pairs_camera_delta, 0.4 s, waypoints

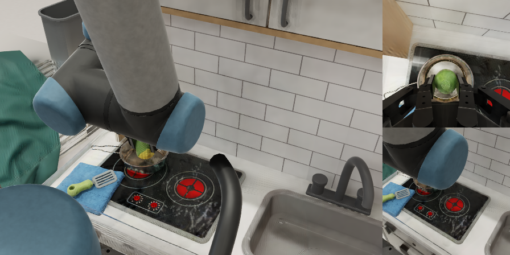R -93 28 826, 8 61 79, 95 18 -24, 31. Camera 581, 0 -79 -61

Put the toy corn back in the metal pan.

position x=+0 y=+11 z=+7 rotation rx=-0.2 ry=+0.0 rz=+0.1 grip=-31
